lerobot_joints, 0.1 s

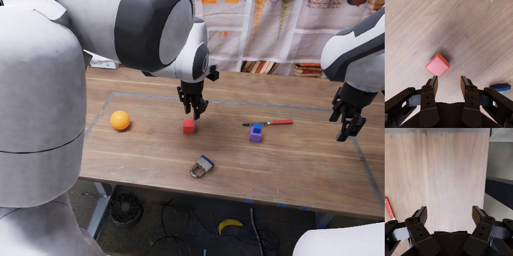R joints -1 -11 -11 -145 -3 134 36, 430 -339 212, 0 0 -100, -100 0 0, 72. L joints -48 22 32 -123 -18 140 -10, 548 93 117, 0 0 -100, -63 -77 -1, 38. Camera -117 -2 703, 70 10 -70, 14 -99 0
{"right_j1.pos": -1.2, "right_j2.pos": -11.5, "right_j3.pos": -10.6, "right_j4.pos": -145.5, "right_j5.pos": -3.2, "right_j6.pos": 134.0, "right_j7.pos": 35.9, "right_grip.pos": 85, "left_j1.pos": -47.5, "left_j2.pos": 21.8, "left_j3.pos": 31.7, "left_j4.pos": -122.7, "left_j5.pos": -17.6, "left_j6.pos": 140.2, "left_j7.pos": -9.6, "left_grip.pos": 44}

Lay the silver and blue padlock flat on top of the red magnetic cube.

{"right_j1.pos": -1.2, "right_j2.pos": -11.5, "right_j3.pos": -10.6, "right_j4.pos": -145.5, "right_j5.pos": -3.2, "right_j6.pos": 134.0, "right_j7.pos": 35.9, "right_grip.pos": 85, "left_j1.pos": -55.8, "left_j2.pos": 12.5, "left_j3.pos": 33.4, "left_j4.pos": -137.5, "left_j5.pos": -12.5, "left_j6.pos": 147.4, "left_j7.pos": -21.4, "left_grip.pos": 92}
